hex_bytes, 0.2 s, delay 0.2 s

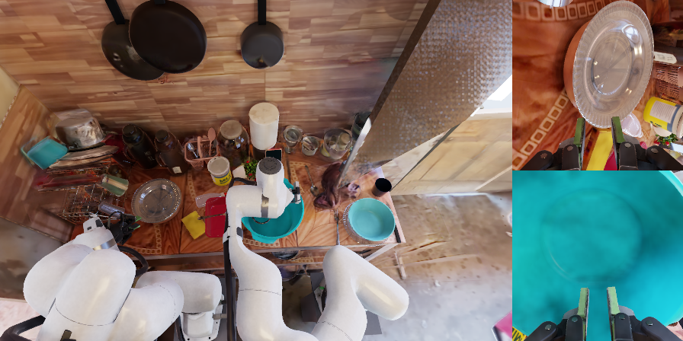R 29 1020 410, 1 100 3, 6 3 -100, 23. L -536 1078 366, 26 74 62, 29 -68 68, 32. Camera 1210, -2 87 49, 100 2 0

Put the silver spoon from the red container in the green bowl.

6ED7E782580580F7E6BCD800800800800800800A5A
